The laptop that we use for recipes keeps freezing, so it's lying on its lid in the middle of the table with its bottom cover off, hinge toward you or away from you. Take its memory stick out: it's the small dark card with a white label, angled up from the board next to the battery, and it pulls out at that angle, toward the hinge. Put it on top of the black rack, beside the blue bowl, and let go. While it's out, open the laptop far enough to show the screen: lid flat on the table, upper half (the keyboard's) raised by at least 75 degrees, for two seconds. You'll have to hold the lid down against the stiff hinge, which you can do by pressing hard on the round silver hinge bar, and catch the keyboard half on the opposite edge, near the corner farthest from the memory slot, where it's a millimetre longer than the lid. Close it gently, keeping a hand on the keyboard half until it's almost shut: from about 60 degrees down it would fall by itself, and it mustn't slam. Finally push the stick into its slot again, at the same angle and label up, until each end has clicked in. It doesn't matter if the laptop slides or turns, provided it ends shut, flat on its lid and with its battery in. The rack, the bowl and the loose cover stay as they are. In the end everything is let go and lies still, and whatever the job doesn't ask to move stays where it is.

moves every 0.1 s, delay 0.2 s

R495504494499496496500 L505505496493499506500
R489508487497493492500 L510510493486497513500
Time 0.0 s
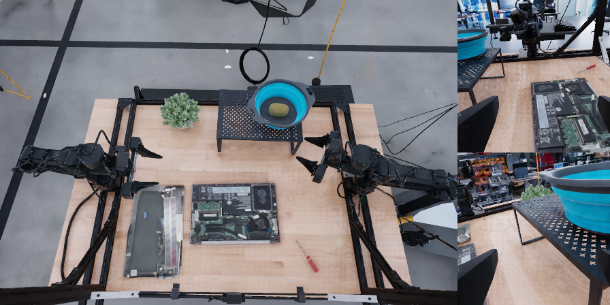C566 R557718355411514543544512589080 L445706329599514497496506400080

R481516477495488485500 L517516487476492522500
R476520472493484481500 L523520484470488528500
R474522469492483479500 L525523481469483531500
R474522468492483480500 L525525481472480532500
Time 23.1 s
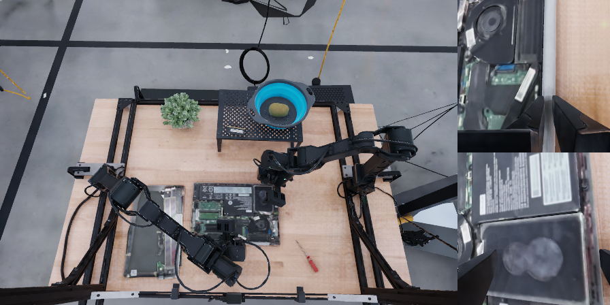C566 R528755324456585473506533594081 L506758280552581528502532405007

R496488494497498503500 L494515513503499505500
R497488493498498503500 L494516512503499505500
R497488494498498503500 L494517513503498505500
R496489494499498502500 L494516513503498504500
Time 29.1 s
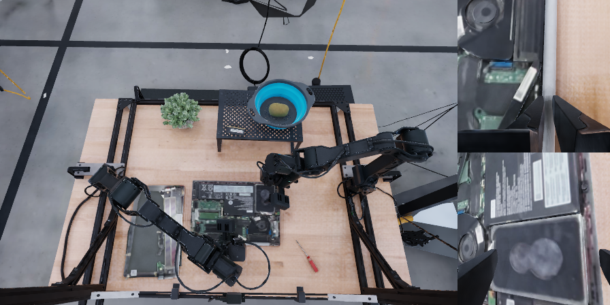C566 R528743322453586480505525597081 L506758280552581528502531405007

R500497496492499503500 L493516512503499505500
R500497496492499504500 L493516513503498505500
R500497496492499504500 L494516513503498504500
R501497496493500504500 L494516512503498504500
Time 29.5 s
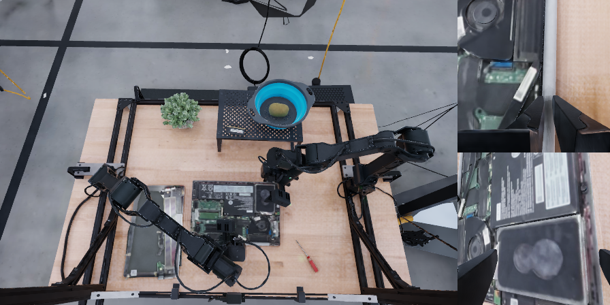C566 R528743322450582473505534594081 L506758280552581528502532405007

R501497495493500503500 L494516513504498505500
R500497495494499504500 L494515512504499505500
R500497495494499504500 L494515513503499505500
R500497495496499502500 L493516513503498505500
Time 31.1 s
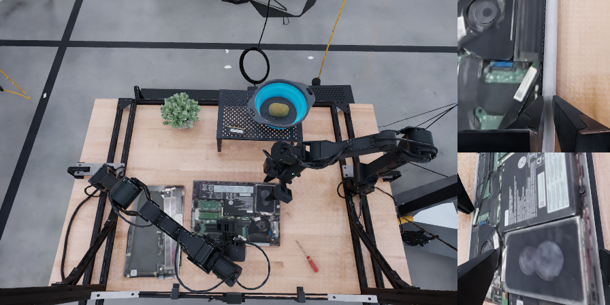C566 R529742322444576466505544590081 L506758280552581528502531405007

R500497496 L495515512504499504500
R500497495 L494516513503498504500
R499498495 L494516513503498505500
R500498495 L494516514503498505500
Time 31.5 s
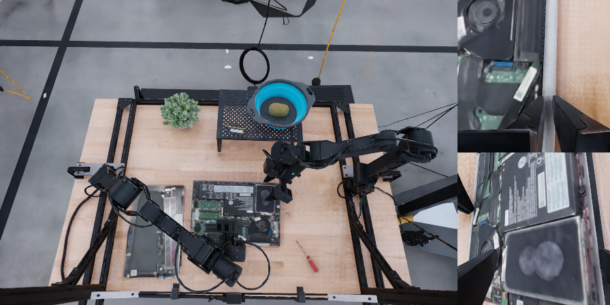C566 R529742322444576466505544590081 L506758280552581528502532405007

R500497496 L494515512503499505500
R499497496 L494516513503498504500
R500498495 L494515513503498504500
R499496496498499502500 L493516513503498505500
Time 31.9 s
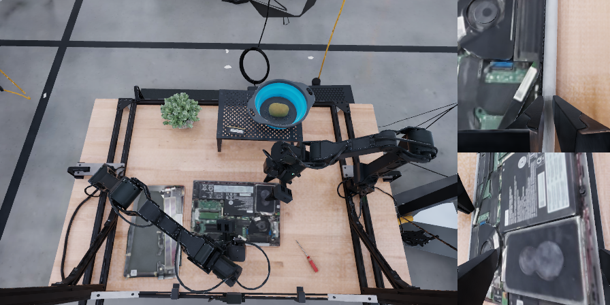C566 R529742322444576466505544590081 L506758280552581528501532405007

R498495497496500503500 L494516513504498505500
R499495498493501505500 L494515512503498504500
R499495499492501506500 L494515512503498504500
R500496499491501506500 L494516513504498505500
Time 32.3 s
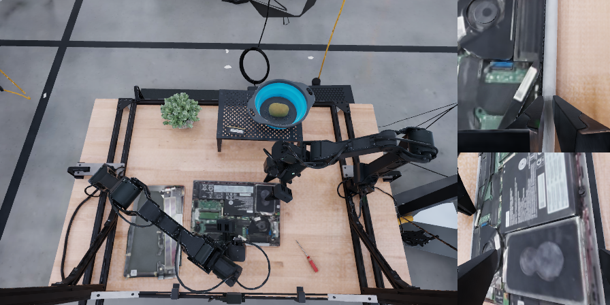C566 R529742323442573464506548588081 L506758280552581528502532405007

R500495500490502506500 L494515513503499505500
R500496500489502507500 L494515513503499504500
R500496500488503507500 L494516514503498504500
R501496499488503506500 L494516513503498504500
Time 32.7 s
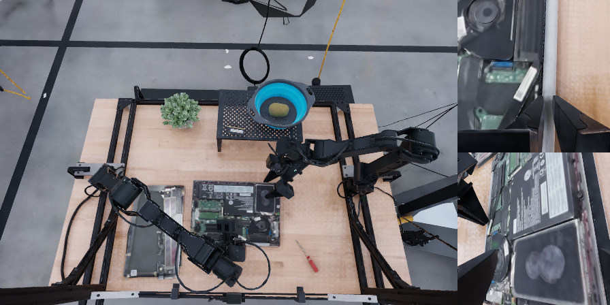C566 R528741324435563458505559581081 L506758280552581528502531405007

R501497499489503506500 L494516512503498504500
R501498499489503506500 L493516513504498505500
R501498498489503506500 L494515513504498505500
R501499498489503505500 L494515513503498505500
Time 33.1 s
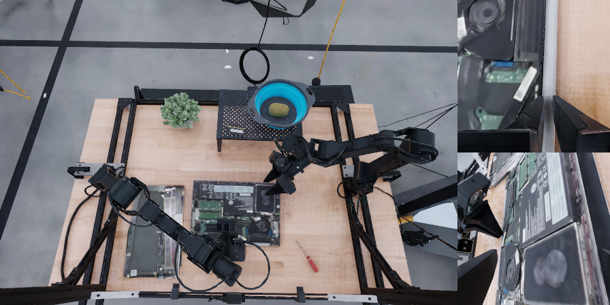C566 R528740324427550454504571570081 L506758280552581528502532405007

R500498499490504505500 L494516513503499505500
R500500498494502503500 L494515512503499504500
R499501496 L493516512503498504500
R499503495 L493516513503498505500
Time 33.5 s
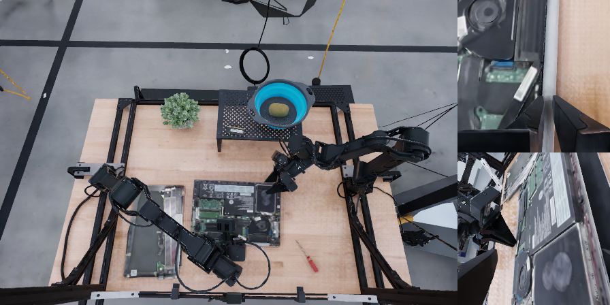C566 R528740324422540452504580560081 L506758280552581528502532405007

R499502495 L494516512504499505500
R499500498 L494515511503499504500
R498499500 L494516512503498504500
L494516512503498505500
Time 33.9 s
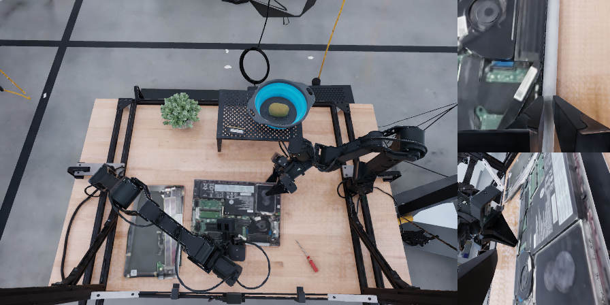C566 R528741323422540452504580560081 L506758281552581528502532405007

R499498500 L494515512503498505500
L494516512503499504500
L494516512503499504500
L493517513503498505500
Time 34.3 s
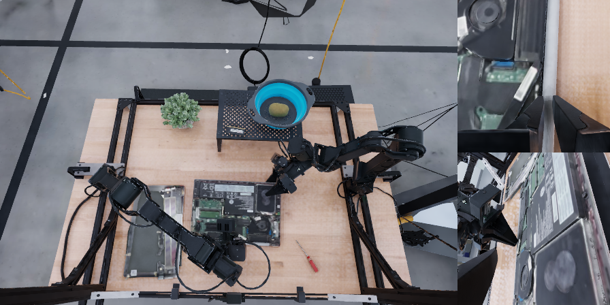C566 R528741323422540451504580560081 L506758281552581528502532405007

L493515511503498505500
L494515512503498504500
L494516512503499504500
L494517512503499505500
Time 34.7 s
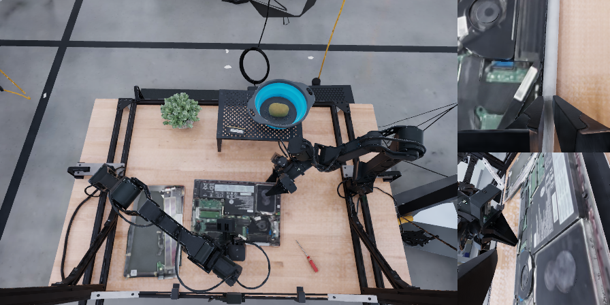C566 R528741323422540451504580560081 L506758281552581528502532405007

L494516512503498505500
L494515512503498505500
L494516512503498505500
L494516511503499504500
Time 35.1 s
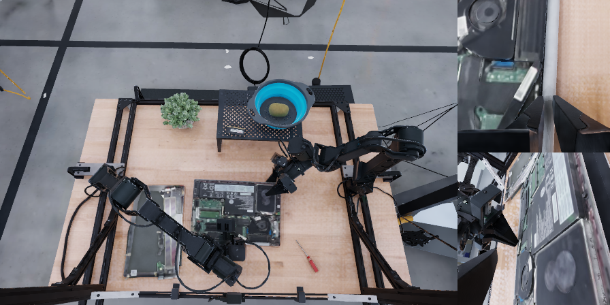C566 R528741323422540451503580560081 L506758281552581529502532405007

L494516512503499504500
L493516513503499505500
L494516512503498505500
L494516511503498504500
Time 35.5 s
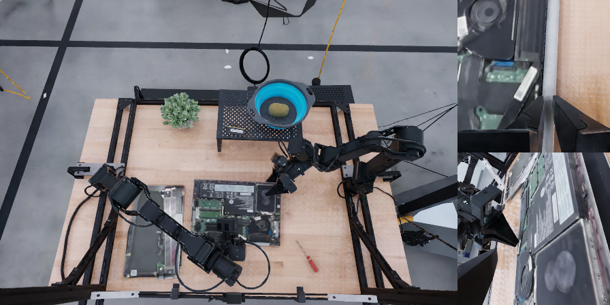C566 R528741323422540451503580560081 L506758281552581528502532405007

L494516512503498504500
L493516513503499505500
L493516512503499505500
L494516511503498505500
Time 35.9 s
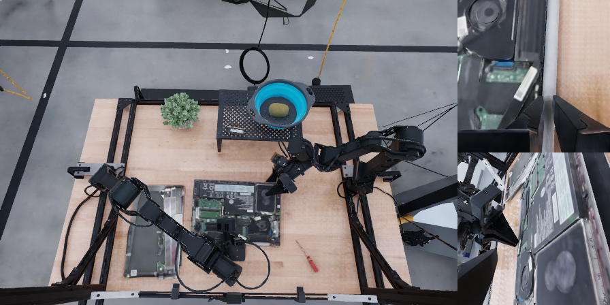C566 R528741323422540451503580560081 L506758281552581529502532405007

L494516511503498505500
L494515512503498504500
L494516512503499504500
L494516512503499504500
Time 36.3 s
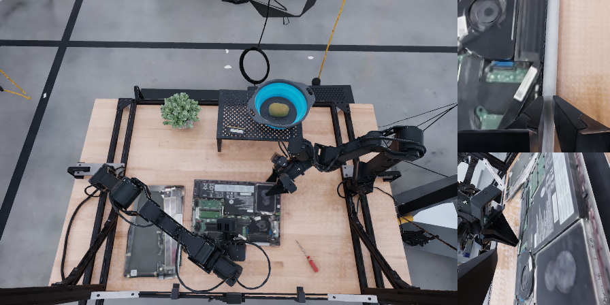C566 R528741323422540451503580560081 L506758281552581529502532405007

L494515512503499505500
L494516512503498505500
R500503501500501500490 L494511508503498504500
R500505503500502500490 L495506505503498504500
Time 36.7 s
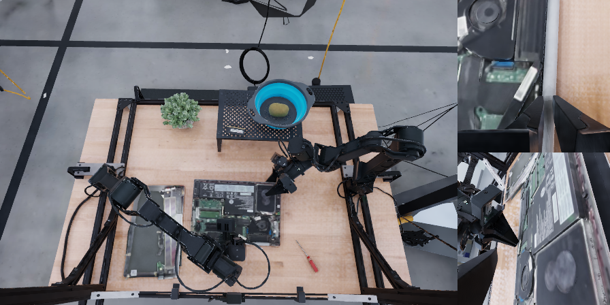C566 R528741323422540451503580560081 L506758281552581529502532405007

R501505504501502500479 L496503501503499505500
R501505505501501499484 L497500499502499504500
R501507507501500499475 L497499498502499504500
R500506507501500500483 L498497496502499503500
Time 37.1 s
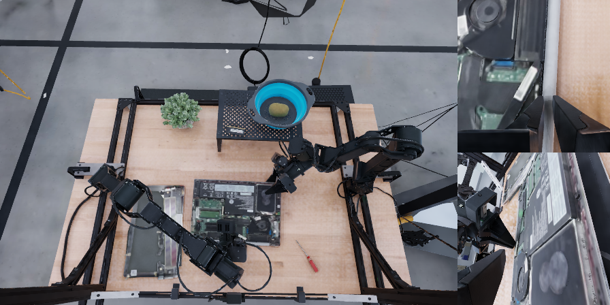C566 R528743324422540453505580560057 L506758281548581533503536407007

R500506507500500500476 L487492498501500503500
R500506507500500500484 L478488502
R499506507501500501476 L464484519489501501500
R499506507501501501483 L457480534479502499500
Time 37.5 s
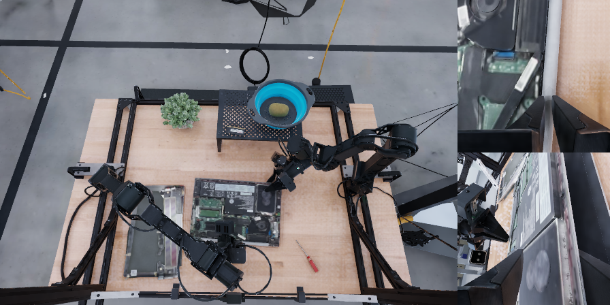C566 R529745326422541452505580560031 L500757281543583535500539408005

R500504505500501500476 L453482543476504495500
R500501503500500500482 L453483543478506491500
R499500502500501500482 L452485544483508485500
R499500502501501500482 L452487544486509482500
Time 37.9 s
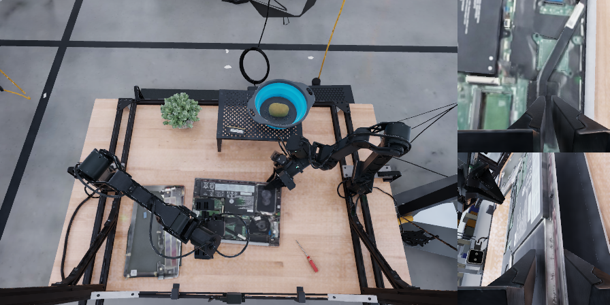C566 R529747327422540451504580560019 L483748296549587507498510400005

L454494546491510477500
R499500502 L457501549495510474500
L471518554500508477494
L484530557503507482494
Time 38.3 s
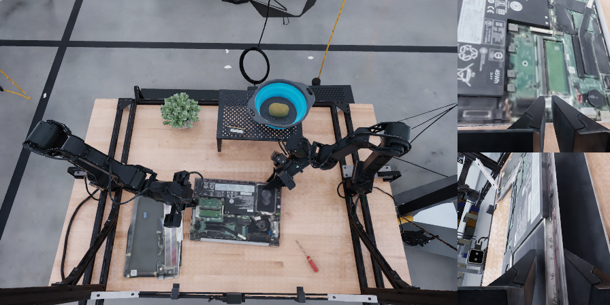C566 R529747327422540451504580560019 L465744315572568487486496401005

L492527545502504490500
L495520531501502496500
L499511513
L499504504
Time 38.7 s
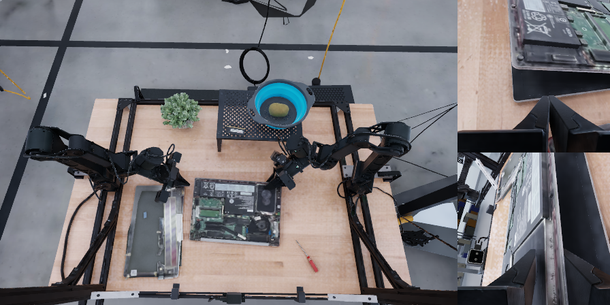C566 R529747327422540451504580560019 L460754333581556483480500402000

hold
hold
hold
hold
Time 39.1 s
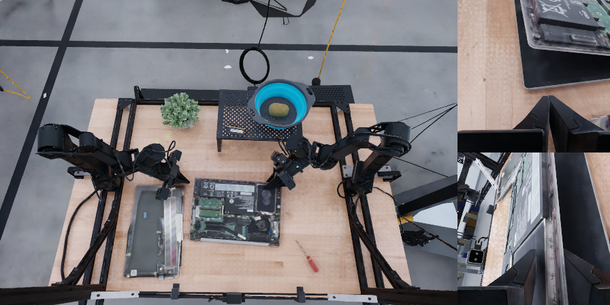C566 R529747327422540451504580560019 L460755334581556482479500402000

L507502500500501500500
L514504500500503500500
L518503498
L518503496
L513505496
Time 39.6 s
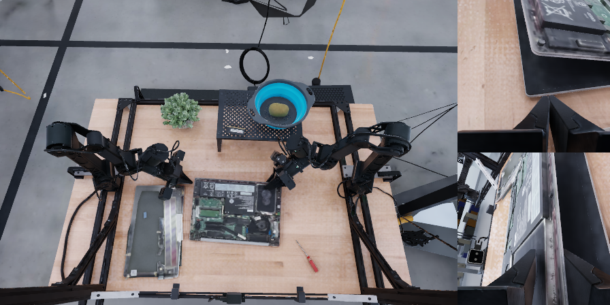C566 R529747327422540452504580560019 L465756334581556480476500403000

L510504498
L505508499
L501511499
R500494498 L496511499
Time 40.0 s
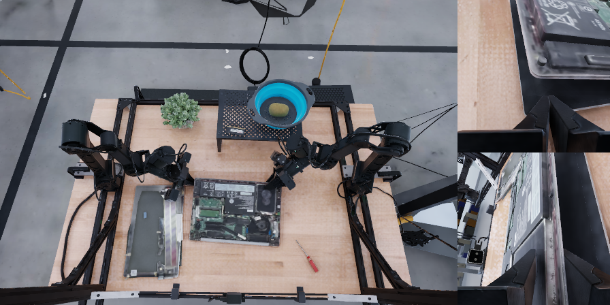C566 R529747327422540452504580560019 L469758333581556480476500403000

R500486496502500500490 L493510499
R499479493504500500490 L494509499
R499476491504500500490 L496506500
R499472488504500500490 L496505499
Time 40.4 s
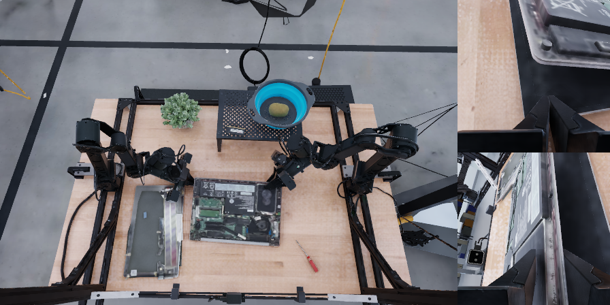C566 R529743326422542454505578563018 L470759333583551480476502403000

R498469485504499501485 L496505499
R498467480505499501486 L496506499
R498466478507500501487 L496506499
R498466474513500500489 L496505500
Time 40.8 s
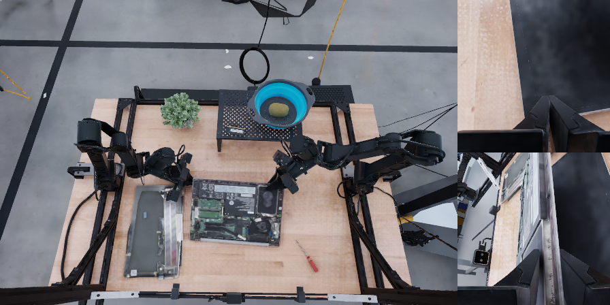C566 R528732321423546457505573568013 L470759332584551480476502403000

R498467472518500500489 L496505500
R497470469521501499490 L496505499
R497472467522501499490 L495506499
R498476467521500499490 L495506500500500503500
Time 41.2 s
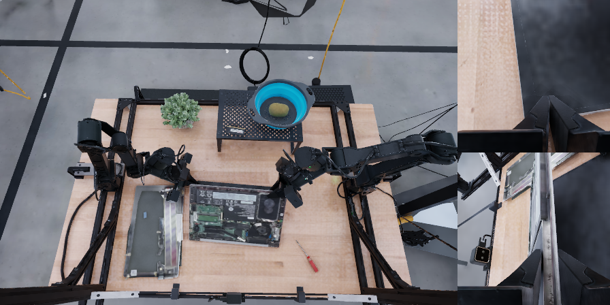C566 R528721310423556469506555583011 L470759332584551480476502403000

R498480467520500499490 L496506499500500503500
R498484468519500499490 L496506500
R499486468517500499490 L496505500
R499490472515500500490 L496505500
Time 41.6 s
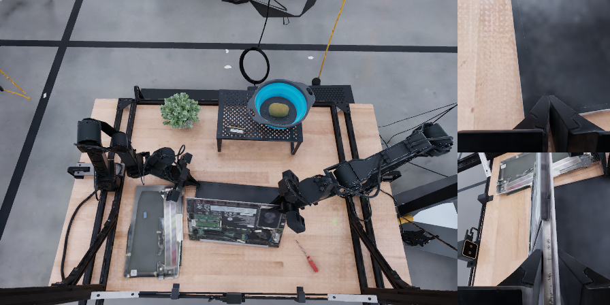C566 R527713298424564487506527596011 L470759332583551480476502403000

R499492474514500500490 L496506499
R499494478511500499490 L496506499
R500495481509500499490 L495505499
R501498489505500499490 L495505500
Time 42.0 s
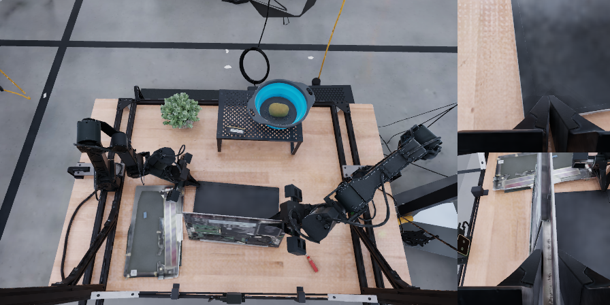C566 R526710287425566501506505600011 L470759332583552480476502403000

R500498495 L496506500
R501499498 L496506500
R501499498 L495506499499500503500
L496505499
